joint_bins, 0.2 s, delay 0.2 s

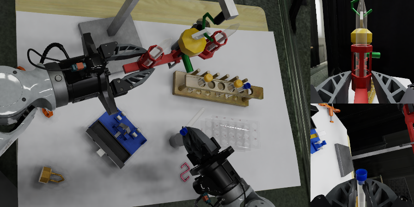R joints -135 -52 80 -97 -60 -18 -36, 276 -206 140, 86 49 -13, 24 -17 96, 12. L joints 73 -47 -43 -99 -41 -10 -35, 380 -47 300, 26 -96 0, -96 -26 0, 29. Camera 149 203 924, 22 -38 -90, -10 -93 37

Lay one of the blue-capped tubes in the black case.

128 133 127 124 120 130 133 0 128 128 128 128 128 128 128 2
